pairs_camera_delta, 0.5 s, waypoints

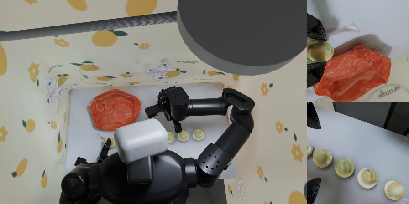R 106 139 1211, 12 68 72, -42 -62 66, 92. L -267 233 1308, 5 -62 78, 46 -68 -57, 41. Camera 1377, -1 -30 -95

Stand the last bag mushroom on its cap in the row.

R: position x=+0 y=+0 z=+0 rotation rx=+0.1 ry=+0.0 rz=+0.0 grip=-1 | L: position x=+4 y=-4 z=+1 rotation rx=+4.8 ry=-17.0 rz=+10.5 grip=-15
